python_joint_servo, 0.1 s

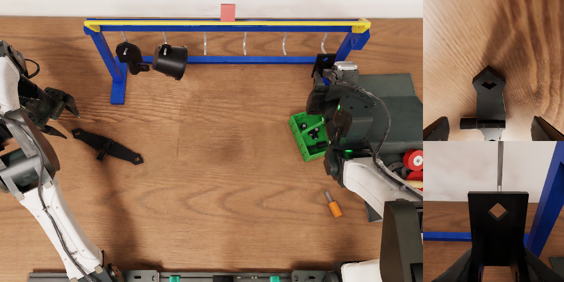R joints 5 92 38 38 2 1, 454 -230 183, 96 2 -28, 2 -100 1, 34. L joints 25 142 124 -87 14 -38, 389 399 56, -15 -33 -93, 91 -41 0, 61. Camera 42 35 898, 34 -1 -94, 0 -100 0
right.servo_j([0.079, 1.610, 0.668, 0.666, 0.029, 0.022])
right.gripper.move(0.034)
left.servo_j([0.437, 2.479, 2.159, -1.526, 0.238, -0.657])
left.gripper.move(0.061)

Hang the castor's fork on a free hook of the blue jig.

right.servo_j([0.074, 1.606, 0.677, 0.665, 0.029, 0.020])
right.gripper.move(0.000)
left.gripper.move(0.062)
